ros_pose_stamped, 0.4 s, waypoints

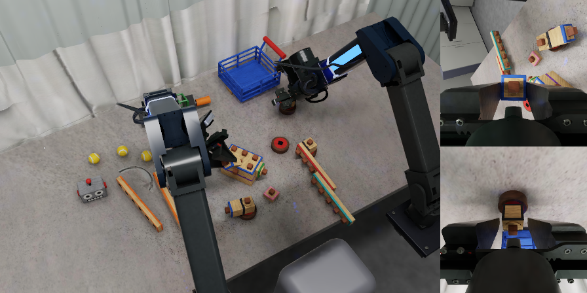R 503 -276 49, 50 -4 -87, 8 100 0, 46. L 329 44 173, -43 -67 -61, 40 47 -79, 31. Camera -169 354 1037, 51 -29 -81, -51 -86 -1
right_pose: {position: {x: 0.5033, y: -0.2760, z: 0.0492}, orientation: {x: 0.038, y: 0.965, z: -0.010, w: 0.259}}
right_gripper: {position: 0.0457}
left_pose: {position: {x: 0.3291, y: 0.0440, z: 0.1729}, orientation: {x: -0.289, y: -0.850, z: 0.428, w: 0.106}}
left_gripper: {position: 0.0310}

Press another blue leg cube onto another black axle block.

right_pose: {position: {x: 0.5067, y: -0.2771, z: 0.0443}, orientation: {x: 0.033, y: 0.965, z: -0.005, w: 0.259}}
right_gripper: {position: 0.0415}
left_pose: {position: {x: 0.3293, y: 0.0439, z: 0.1731}, orientation: {x: -0.289, y: -0.850, z: 0.428, w: 0.106}}
left_gripper: {position: 0.0006}
